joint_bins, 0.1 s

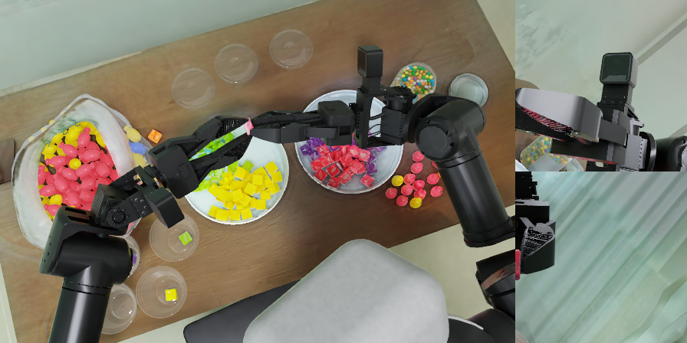R joints -3 -20 -6 -108 -59 59 49, 422 -63 255, 31 95 9, 63 -13 -77, 31. L joints -20 36 -34 -101 5 -19 -44, 427 -45 258, 16 -98 -13, -78 -4 -63, 19. Camera 165 47 1105, 21 -9 -97, -41 -91 0

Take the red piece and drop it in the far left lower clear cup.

128 128 127 128 128 129 128 87 128 128 128 128 128 127 128 40
